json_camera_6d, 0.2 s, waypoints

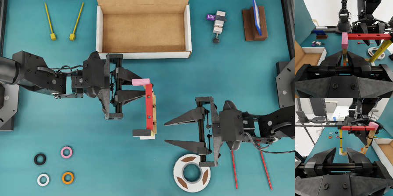R 55 79 614, -97 7 22, -2 -98 21, 32. L -1 -23 645, 98 2 22, 2 98 -21, 11. Camera 766, 0 -21 -98
{"right": {"position": [0.055, 0.079, 0.614], "rotation": [-0.233, -0.202, -0.951, -0.019, -0.977, 0.212], "gripper": 0.032}, "left": {"position": [-0.001, -0.023, 0.645], "rotation": [0.218, -0.206, -0.954, 0.023, 0.978, -0.205], "gripper": 0.011}}

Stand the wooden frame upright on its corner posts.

{"right": {"position": [0.047, 0.080, 0.615], "rotation": [-0.233, -0.202, -0.951, -0.022, -0.977, 0.212], "gripper": 0.032}, "left": {"position": [-0.001, -0.023, 0.645], "rotation": [0.218, -0.206, -0.954, 0.023, 0.978, -0.205], "gripper": 0.000}}
